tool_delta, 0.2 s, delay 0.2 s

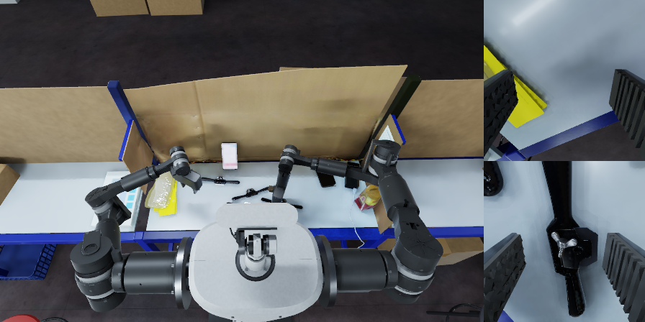R 158 1218 607, 0 100 0, 36 0 93, 50. L -259 1142 625, 0 100 0, 87 0 -49, 60. Camera 1281, -1 83 56, 100 2 0

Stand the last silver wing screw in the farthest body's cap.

R501501501499500509494 L500500500500500500499
